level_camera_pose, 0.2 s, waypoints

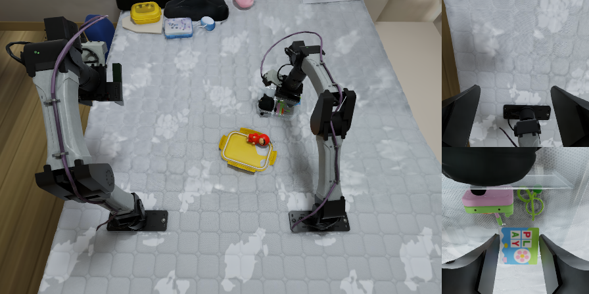R 298 825 655, -16 98 7, 20 -4 98, 48. L -327 576 449, -2 89 46, 100 1 2, 87. Camera 889, 1 89 46, 100 -1 0
R574706414484598507520496598048 L418644362498589546600501502087

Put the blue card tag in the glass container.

R574713413484599503521501598063
